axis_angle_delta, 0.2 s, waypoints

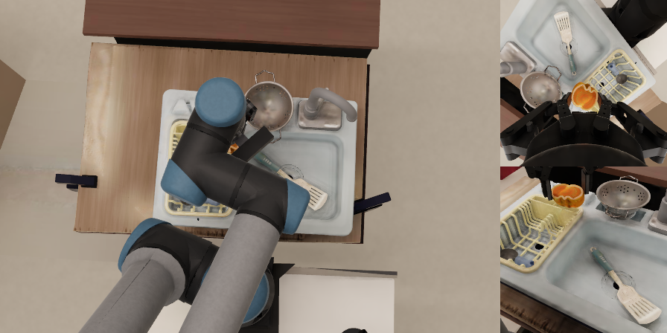R 280 37 153, 0 0 -100, -71 71 0, 54. Camera 17 -17 1539, 15 0 -99, 6 -100 1

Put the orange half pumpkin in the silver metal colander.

position: 6.4 -6.8 1.9; rotation: 0.00 0.00 -1.00 4.9; gripper: 1.4
